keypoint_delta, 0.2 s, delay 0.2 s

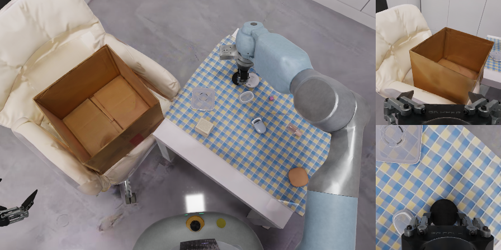R 197 1058 498, 5 100 7, -1 -7 100, 47. L -446 819 79, 24 59 77, 96 -2 -28, 104. Camera 1075, 0 96 28, 100 0 0

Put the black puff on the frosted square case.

R498490500499498544499504453
